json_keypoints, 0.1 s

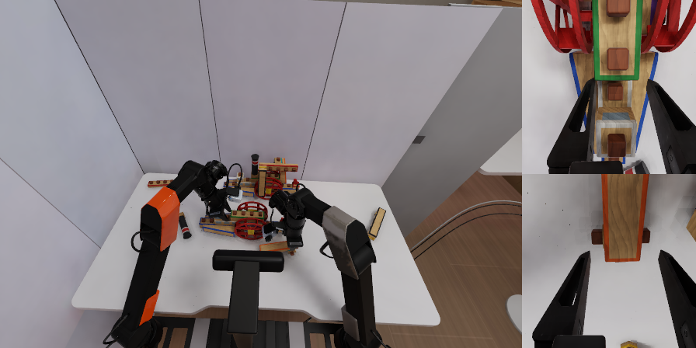R 276 -138 72, 3 -4 -100, 99 11 2, 53. L 355 99 107, -1 -40 -92, -100 0 0, 40. Camera -100 -13 808, 70 -1 -72, 3 -100 4
{"right": {"points": [272.9, -133.3, 191.5, 240.0, -141.8, 70.7, 312.8, -134.0, 72.5]}, "left": {"points": [355.8, 146.7, 217.4, 325.3, 99.3, 107.3, 384.9, 99.1, 107.0]}}

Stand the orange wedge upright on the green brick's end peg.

{"right": {"points": [269.9, -115.5, 205.7, 238.1, -123.7, 84.8, 309.7, -115.5, 86.9]}, "left": {"points": [333.5, 170.8, 248.0, 308.8, 119.4, 138.2, 368.5, 124.0, 139.0]}}
